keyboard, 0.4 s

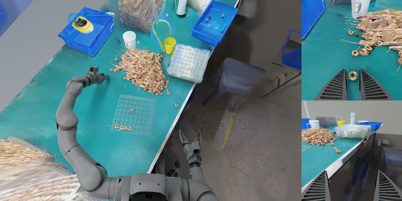R 280 1090 279, 4 37 93, 100 -2 -4, 119. L -362 1119 749, 27 71 65, 93 -1 -38, 34. Camera 1143, 1 91 42, 100 -1 0

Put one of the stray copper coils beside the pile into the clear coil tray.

L> d1 f3 w1 z2
